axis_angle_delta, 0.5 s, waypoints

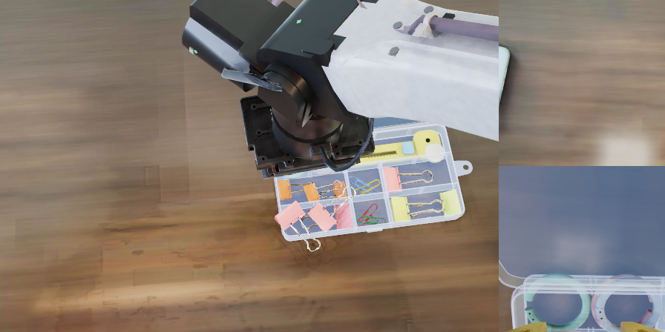R 289 -25 35, 14 0 -99, 9 -100 2, 28. L 270 354 321, 48 -1 -88, -1 -100 1, 94. Camera 12 17 707, 37 1 -93, -7 -100 -4

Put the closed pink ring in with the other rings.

right position: -0.3 -0.3 -0.3; rotation: -0.68 0.73 0.04 0.5; gripper: 2.6
left position: 0.0 0.0 0.0; rotation: -0.34 -0.86 0.38 0.1; gripper: 9.4
